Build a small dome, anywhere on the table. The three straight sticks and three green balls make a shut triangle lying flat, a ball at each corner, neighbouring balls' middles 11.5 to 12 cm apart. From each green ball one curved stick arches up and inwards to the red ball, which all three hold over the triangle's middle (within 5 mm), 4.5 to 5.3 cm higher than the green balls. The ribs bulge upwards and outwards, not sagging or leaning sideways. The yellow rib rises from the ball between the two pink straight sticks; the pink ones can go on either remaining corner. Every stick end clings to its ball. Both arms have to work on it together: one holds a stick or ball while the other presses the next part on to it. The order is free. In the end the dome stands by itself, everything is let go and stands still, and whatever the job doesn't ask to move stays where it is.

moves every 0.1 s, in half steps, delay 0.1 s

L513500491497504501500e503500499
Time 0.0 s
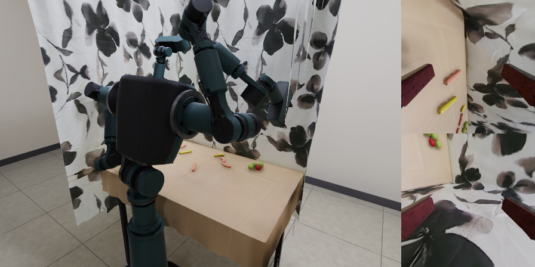C520 R590569492551559562533419549086e493485444 L440641626560535572521406527086e390627500

L545504461491514500500e512496493
L579504426482524500500e522492486
L597498397476532500500e530488483
L595490383476534500500e533486480
L580484385477532502500e533484480
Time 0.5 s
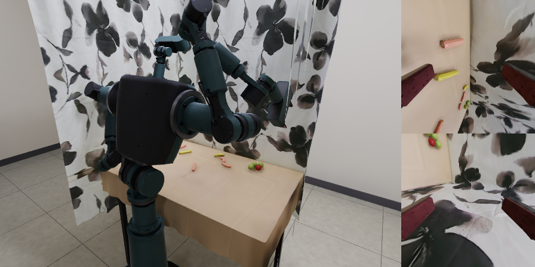C520 R590569492551559562533419549086e493485444 L460640604575544549529411535086e394626498

L560482396477528502500e534486485
L540480419482520500500e528486487
L521488450491512500500e518490491
L508496484e509494495
hold
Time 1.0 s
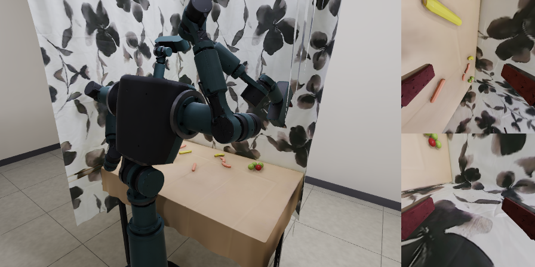C520 R590569492551559562533419549086e493485444 L470637586581550530536416541086e399623495

hold
hold
hold
L512502493497504501500e506502505
L545506470493516501500e513508519
L582508443489528504500e521516534
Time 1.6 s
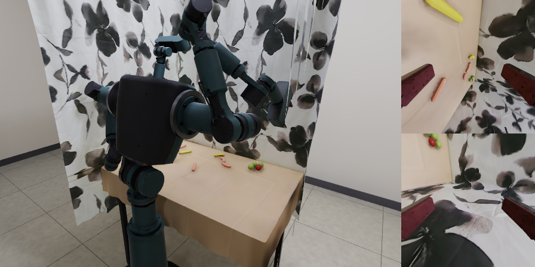C520 R590569492551559562533419549086e493485444 L474638583582551525539418541086e402624498

L605510417489540510500e531520552
L611516395489550519500e541522568
L602520386491556529500e550520581
L574526393499556539500e557514591
L541534413508552548500e558506593
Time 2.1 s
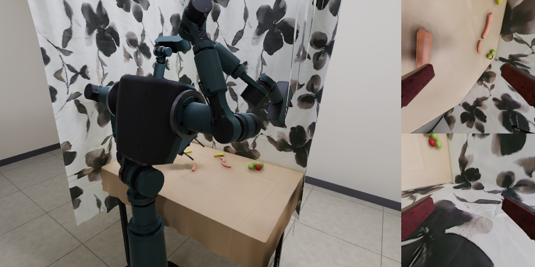C520 R590569492551559562533419549086e493485444 L500644555569570482572434523086e413628515

L509538442517544554500e558496593
L484536477524536558500e557488591
L465532508530526558500e553482585
L458516533534516554500e548478576
L459504545532508546500e539476563
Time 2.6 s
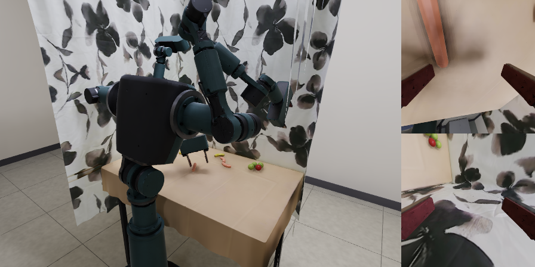C520 R590569492551559562533419549086e493485444 L495653549517598487598481488086e426626536

L468498545526502534500e530480545
L482494529516502518500e517488526
L495496511506502505500e507496510
hold
hold
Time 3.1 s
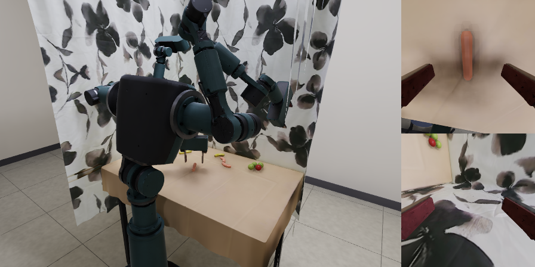C520 R590569492551559562533419549086e493485444 L490653555501600499599499485086e431623544

hold
hold
L499504502500498500460
L500510504500498500460
L500512504500498500460
L500512504500498500479
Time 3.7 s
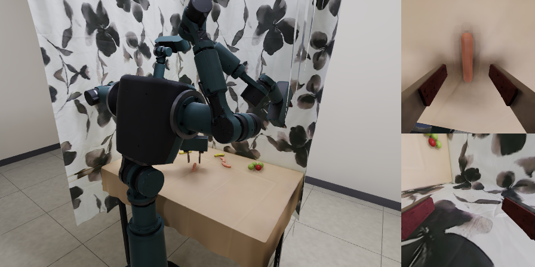C520 R590569492551559562533419549086e493485444 L490654556501600500599499486036e430623545

L500512504
L499512506500498500500
L498518504
L498526499
L498522499
